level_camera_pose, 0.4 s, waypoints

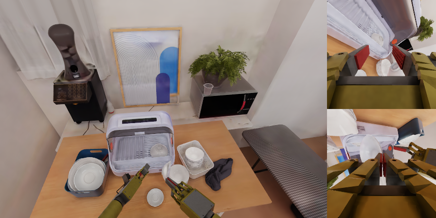R 27 705 315, -68 22 70, -73 -25 -63, 2. L -94 706 370, 30 46 83, 64 -75 19, 54. Base. Camera 887, 0 65 76, 100 0 0
R507676329432522570427475437002 L477676342530546583564425519054 B500500500

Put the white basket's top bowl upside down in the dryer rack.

R500678323433513573429461442000 L478676337540543581537412529054 B500500501
